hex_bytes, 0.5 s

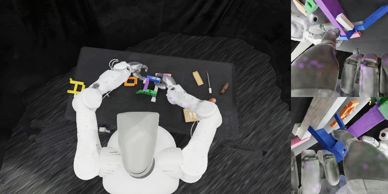R 60 1229 509, -75 62 25, -32 -1 -95, 9, tips -39 -87 194, -40 -102 194, -24 -78 98, -3 -82 92, 18 -87 80. L -19 1172 526, 46 87 -18, 17 12 98, 57, tips -51 61 200, -51 129 200, -25 75 101, -5 78 96, 15 80 86. Camera 1288, -1 96 30, 100 1 0

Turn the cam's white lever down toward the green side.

800800800800800800FFF8008008008008008008008008008008008008008008008527DB88180080080062B800800800800800800800800800800800800800800800
